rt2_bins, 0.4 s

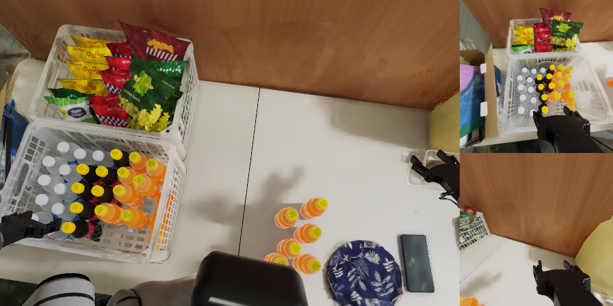R 430 -427 265, 77 29 -57, 37 -93 3, 64. L 117 437 317, 35 -1 -94, -5 -100 -1, 64. Camera 127 21 1008, 30 5 -95, 18 -98 0

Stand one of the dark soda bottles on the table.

0 128 128 128 128 128 128 0 108 129 120 128 136 134 0
